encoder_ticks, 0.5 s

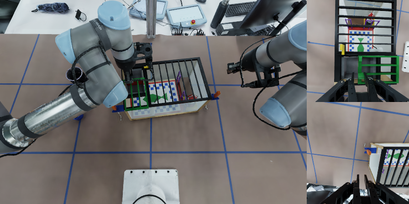R joints 55 -75 121 -92 113 224, 526 -359 271, 31 4 -95, -13 99 0, 21. L joints -43 -143 -94 -71 -119 25, 519 86 226, 0 1 -100, -99 -13 0, 34. Camera 186 -8 796, 35 -2 -94, -1 -100 1
2669,1198,3429,1003,3329,4597,21,1557,426,982,1241,695,2331,34

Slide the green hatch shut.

2669,1198,3429,1003,3329,4597,21,1505,384,1093,1194,664,2378,34
